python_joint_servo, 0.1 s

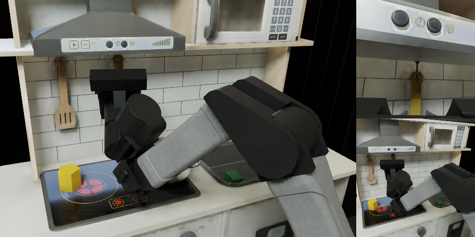R joints 27 123 76 82 37 -25, 552 153 161, 85 -23 47, -28 -96 2, 29. Camera -120 346 378, 83 -41 -38, -43 -90 5
arm.servo_j([0.474, 2.143, 1.333, 1.435, 0.639, -0.431])
arm.gripper.move(0.029)

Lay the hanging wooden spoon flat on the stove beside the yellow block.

arm.servo_j([0.472, 2.147, 1.334, 1.433, 0.639, -0.408])
arm.gripper.move(0.031)
